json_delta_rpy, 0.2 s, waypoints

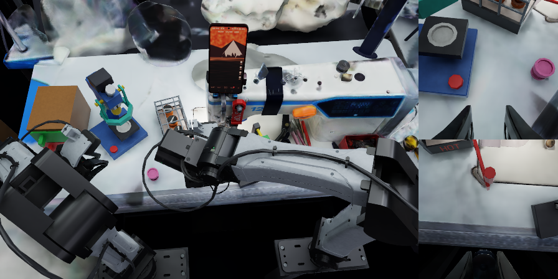R 186 49 137, 38 3 -92, 8 -100 -1, 20. L 244 307 105, 50 -56 -67, -72 -69 4, 27. Camera -105 65 826, 47 -4 -88, -8 -100 0

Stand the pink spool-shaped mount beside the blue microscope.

{"right": {"position": {"x": 26.0, "y": 82.7, "z": -14.5}, "rotation": {"roll": 2.1, "pitch": -2.2, "yaw": 23.1}, "grip": 0.17}, "left": {"position": {"x": 15.6, "y": 4.5, "z": 3.6}, "rotation": {"roll": -3.8, "pitch": -5.9, "yaw": -0.2}, "grip": 0.21}}
